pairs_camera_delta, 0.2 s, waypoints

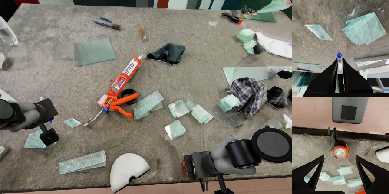R 181 234 491, -6 54 84, -99 9 -13, 87. L -377 69 564, -27 17 95, -83 45 -32, 12. Camera 606, 5 -54 -84

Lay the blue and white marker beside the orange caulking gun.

R: position x=+1 y=+0 z=+0 rotation rx=+0.3 ry=+0.1 rz=-0.1 grip=+2 | L: position x=-3 y=+14 z=+34 rotation rx=-1.1 ry=+0.2 rz=+0.0 grip=-12
